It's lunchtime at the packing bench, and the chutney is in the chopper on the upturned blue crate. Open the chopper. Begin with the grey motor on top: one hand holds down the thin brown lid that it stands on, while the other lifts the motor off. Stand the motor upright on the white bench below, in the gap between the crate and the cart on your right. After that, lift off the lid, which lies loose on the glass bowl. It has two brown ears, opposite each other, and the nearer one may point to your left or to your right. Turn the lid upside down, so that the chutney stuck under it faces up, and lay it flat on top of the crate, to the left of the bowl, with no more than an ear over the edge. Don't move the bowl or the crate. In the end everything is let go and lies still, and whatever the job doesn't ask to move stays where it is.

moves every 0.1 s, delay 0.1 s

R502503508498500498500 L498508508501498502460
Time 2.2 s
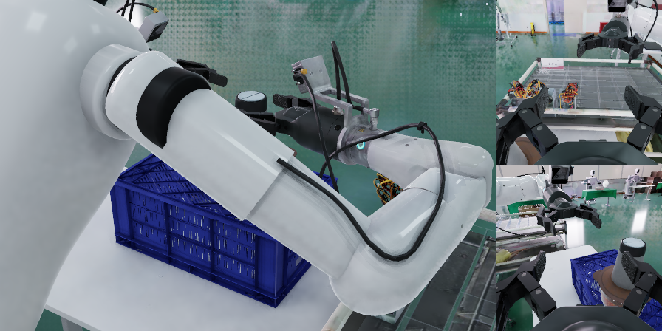C529 R500612500436509576577504564097e536609382 L487613517586513451451497413097e360604533

R504506515495500496500 L497516516503497504460
R507509525493501493500 L495527527504494507460
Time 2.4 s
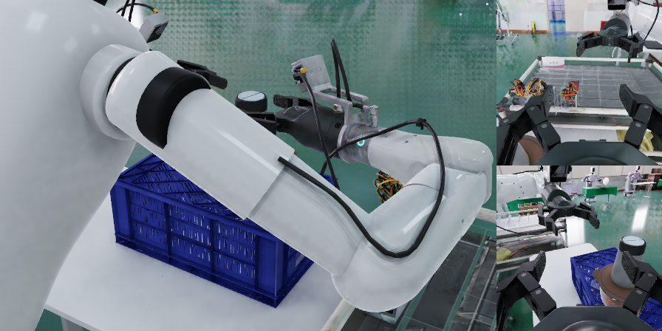C529 R500613503436513576577504564097e538608384 L486616520587516453453497412066e359603533

R507512532491502490500 L493532532505493509460
R508512535490502489500e517479527 L492536536505492510460
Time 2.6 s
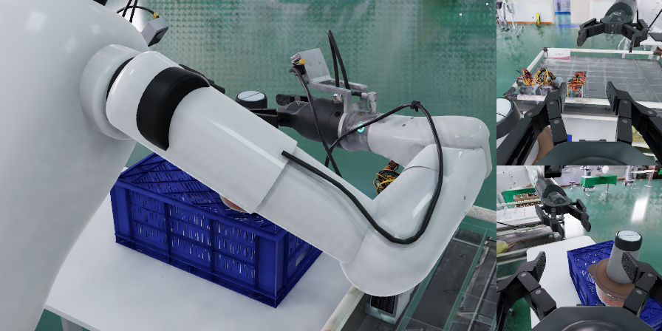C529 R502615508438520576578504563097e540606388 L486621525588521457456497410048e359602533

R508512534491502490500 L493535536505492510472
R507512534491503490500 L493534536505492510487
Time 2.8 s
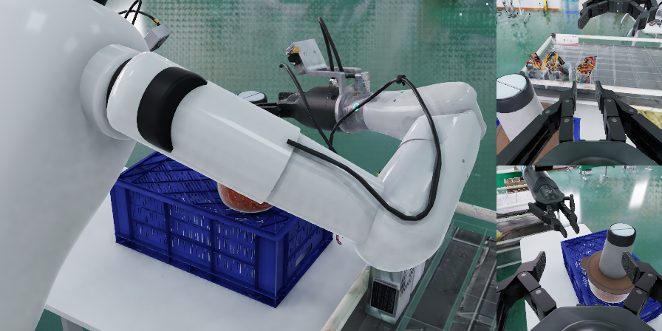C529 R504618517442532575580503560097e544601395 L484630534588530464463498407016e357600533

R505513534490503490500 L492534536505493510500
R506511535490503490500 L492535536504493511500
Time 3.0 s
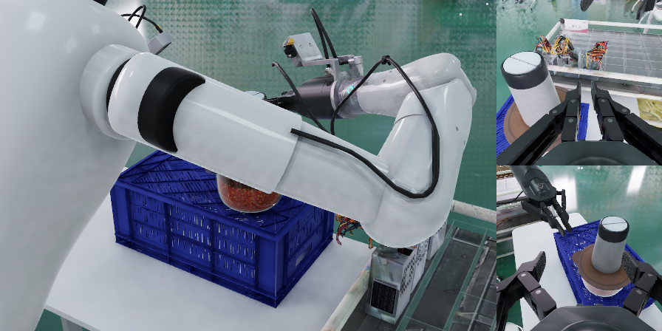C529 R505621523446542573581503558097e546597402 L482637541587538470468498405013e357598534

R505512535490503490500 L492534535504492511500
R504512535490504491500 L492534535504493510500
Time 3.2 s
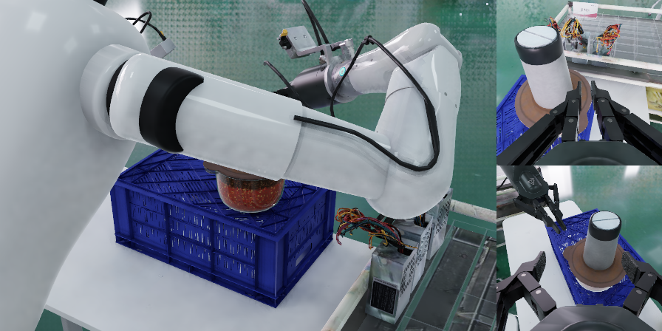C529 R507624531452551571583502555097e548592411 L481644548586545476474498404013e357597535

R503513535490504491500 L492534535504493510500
R502510528492503493500 L495527528503494508500
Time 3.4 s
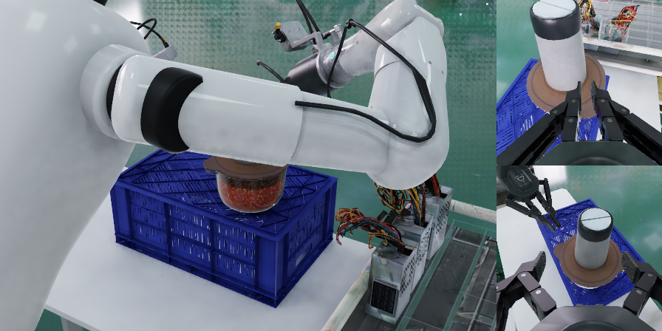C529 R508627538458559569586502552097e548587419 L479652555583552481479499402013e358596536

R499507520494502495500 L497519520502496506500
R500505509496501497500 L499510510501498503500
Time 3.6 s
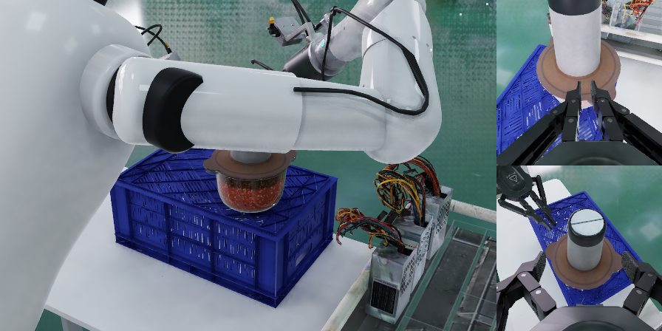C529 R508627541460563567586501550097e547584424 L478655559582555484481499402013e359596536

R499502503 L500503504
hold
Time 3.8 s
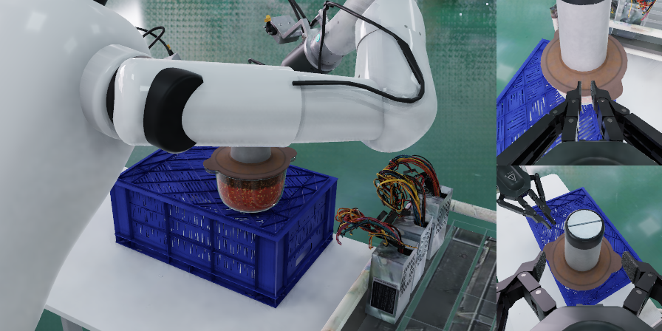C529 R508628543462565566587500550097e547583427 L478656561581557485482500402013e359596536

hold
hold
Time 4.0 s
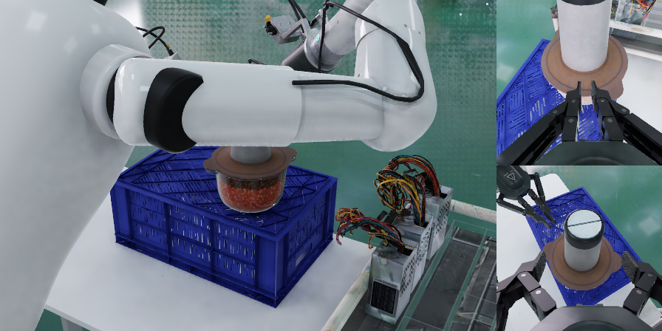C529 R508628543462565566587500550097e547582428 L478656561581557485482500402013e359596536

hold
hold
hold
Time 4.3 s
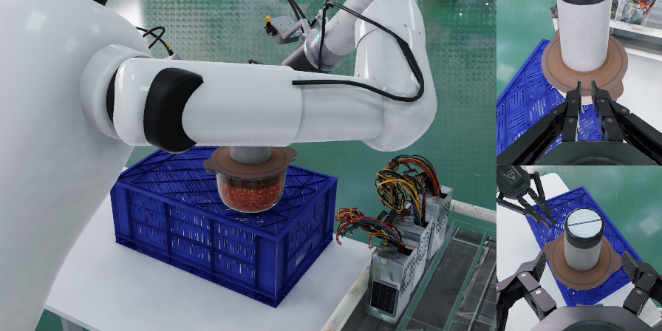C529 R508628543462565566587500550097e547582428 L478656561581557485482500402013e359596537

hold
R496507508499500499500 L505504499
R492515516498500499500 L509507498
R486520524497500498500 L514512497
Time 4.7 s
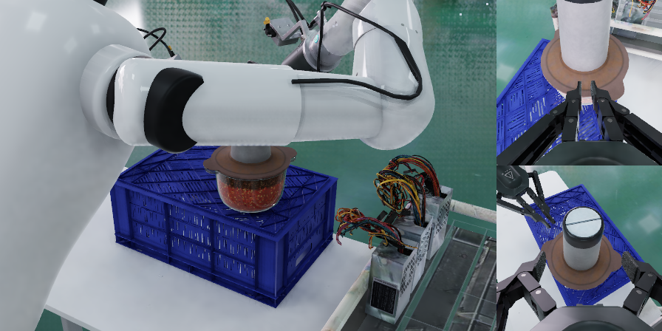C529 R507631546463566565587500550097e546583431 L480658560581557485482500402013e361597537

R484524527496500498500 L517515496
R483523526496499498500 L515516496
